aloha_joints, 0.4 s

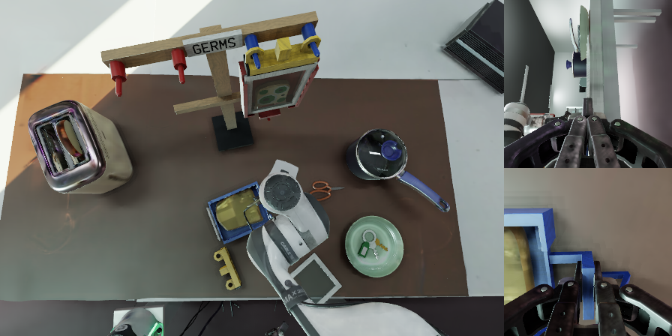R joints 47 17 -15 -117 1 134 11, 490 -81 23, 1 -5 -100, 39 -92 5, 13. L joints -79 37 -35 -141 116 75 -76, 61 -118 3, 80 -60 0, 0 -1 -100, 0. Camera 470 4 763, 15 -2 -99, 0 -100 2
[-1.382, 0.640, -0.608, -2.458, 2.027, 1.305, -1.325, 0.00, 0.825, 0.295, -0.258, -2.050, 0.021, 2.333, 0.193, 0.14]

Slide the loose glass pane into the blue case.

[-1.382, 0.644, -0.611, -2.456, 2.029, 1.300, -1.326, 0.00, 0.825, 0.295, -0.258, -2.050, 0.021, 2.332, 0.193, 0.00]
